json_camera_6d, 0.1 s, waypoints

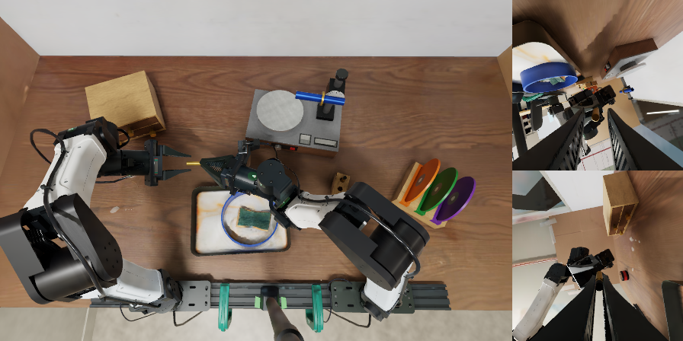R -123 -16 672, -93 -33 18, -1 49 87, 10. L -171 -18 672, 85 -1 53, 0 -100 -1, 31. Camera 786, 0 -34 -94
{"right": {"position": [-0.123, -0.016, 0.672], "rotation": [0.378, -0.804, 0.459, -0.011, 0.492, 0.871], "gripper": 0.010}, "left": {"position": [-0.171, -0.018, 0.672], "rotation": [-0.533, -0.009, 0.846, -0.001, -1.000, -0.012], "gripper": 0.031}}

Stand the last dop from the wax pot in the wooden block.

{"right": {"position": [-0.114, -0.018, 0.671], "rotation": [0.370, -0.809, 0.457, -0.012, 0.488, 0.873], "gripper": 0.000}, "left": {"position": [-0.188, -0.021, 0.672], "rotation": [-0.528, -0.013, 0.849, 0.012, -1.000, -0.008], "gripper": 0.032}}
